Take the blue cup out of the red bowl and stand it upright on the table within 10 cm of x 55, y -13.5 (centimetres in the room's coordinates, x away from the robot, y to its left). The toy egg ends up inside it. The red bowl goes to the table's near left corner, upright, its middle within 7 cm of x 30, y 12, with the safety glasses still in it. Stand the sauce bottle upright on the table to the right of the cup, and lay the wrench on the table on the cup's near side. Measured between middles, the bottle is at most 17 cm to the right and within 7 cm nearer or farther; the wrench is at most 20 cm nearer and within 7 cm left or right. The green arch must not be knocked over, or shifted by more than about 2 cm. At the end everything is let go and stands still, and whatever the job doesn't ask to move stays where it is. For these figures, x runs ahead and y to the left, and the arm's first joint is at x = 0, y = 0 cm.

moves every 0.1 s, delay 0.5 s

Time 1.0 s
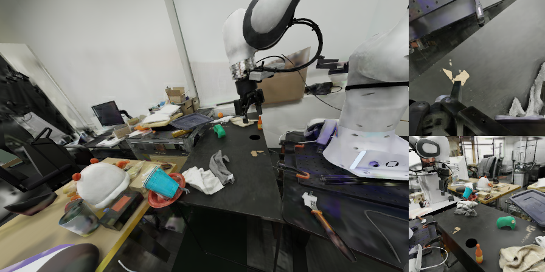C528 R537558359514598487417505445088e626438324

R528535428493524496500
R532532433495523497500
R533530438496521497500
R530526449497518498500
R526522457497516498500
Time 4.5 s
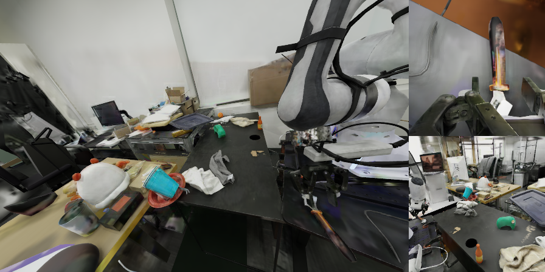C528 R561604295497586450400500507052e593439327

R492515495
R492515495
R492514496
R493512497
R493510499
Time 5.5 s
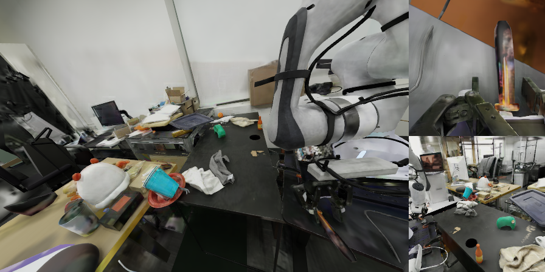C528 R561612289498586449400501505052e576445327

R496504500
R498503500
hold
hold
hold
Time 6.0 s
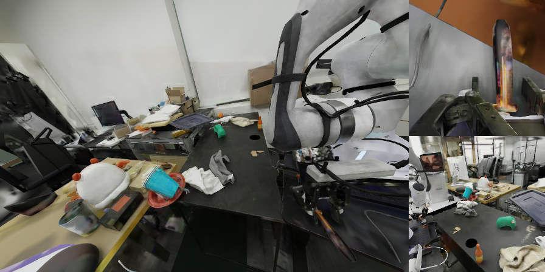C528 R560613290498586449400500505052e575446327

hold
R500499500500500500460
R500499500500500500460
R501497500500500500460
R500500500
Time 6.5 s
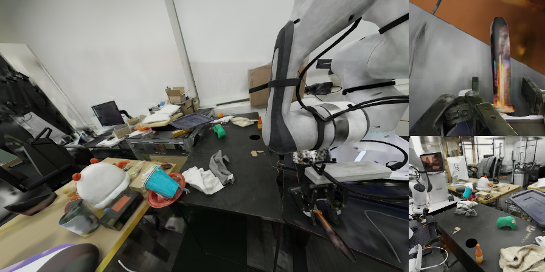C528 R559614290498586449400500504052e572448327

R500500500500500500509
R500499500500500500518
R500499500500500500519
R500499500500500500514
R500499500500500500505
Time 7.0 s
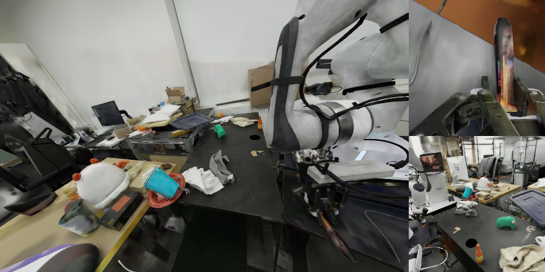C528 R560613290499586449400500502026e574447327

hold
hold
R500497500
R500496500
R500496500
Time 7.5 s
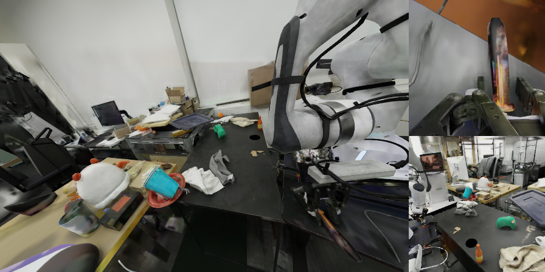C528 R560613290499586449400500502040e574447327

R500496500
R500496500
R500496500
R500496500
R500496500
R500497500
R501497501
R502498502
R503499502
R503500502
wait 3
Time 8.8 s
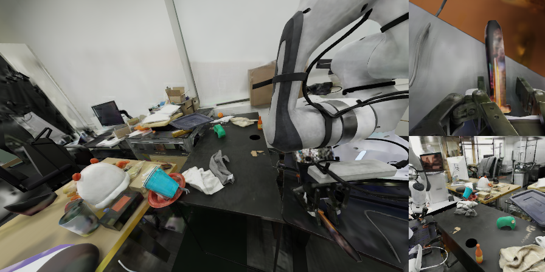C528 R560613289498586449400500503040e575446327

hold
hold
R499500499499500500460
R499500498499500500460
R499500498499500500463
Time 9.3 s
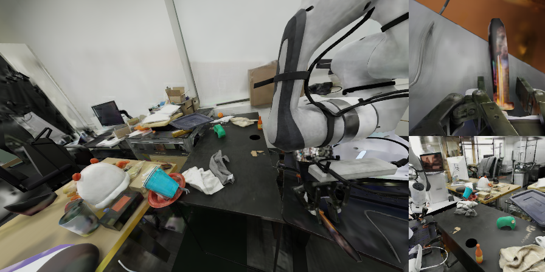C528 R560612290499586450400500502040e576446327

R500500498499501500472
R500500498499500500480
R500500498499500500480
R500500498499500500480
hold
hold
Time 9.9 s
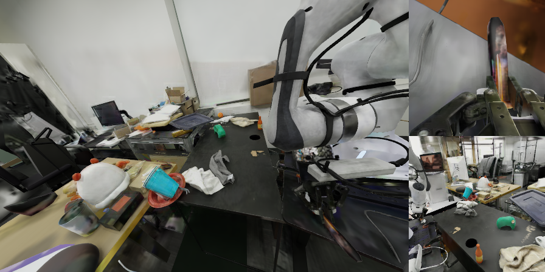C528 R560612290499586450400500502020e576446327

hold
hold
hold
hold
hold
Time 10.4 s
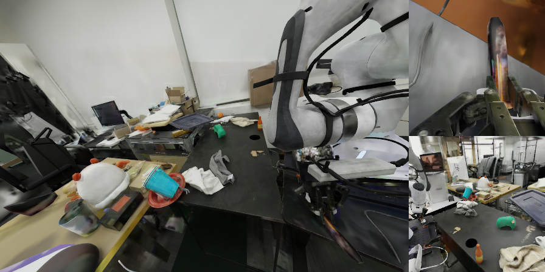C528 R560612290499586449400500502019e576446327

hold
R499491499
R497481498
R482468499500501500490
R467457502
R450456520501504503490
R440460538501506504490
R443470558501507503490
R448479571500507502490
R457487577499507501490
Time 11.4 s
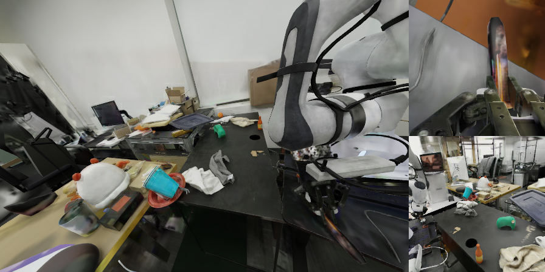C528 R559609289502586448400503501019e580444327

R460491576498506501490
R463494576498506501490
R463496576499505502490
R467498579499505501490
R470500582499505501490
